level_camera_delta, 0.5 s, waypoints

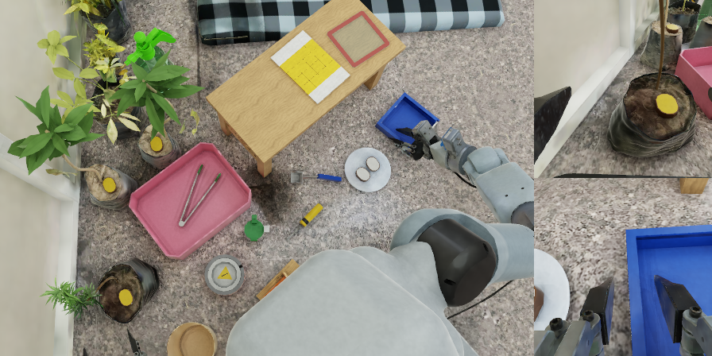R 361 1402 488, -55 66 50, 68 0 74, 35. L -360 1230 -53, -40 28 87, 91 -1 42, 101. Camera 1436, 0 97 25, 100 0 0

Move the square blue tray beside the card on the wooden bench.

R500515499500500500499
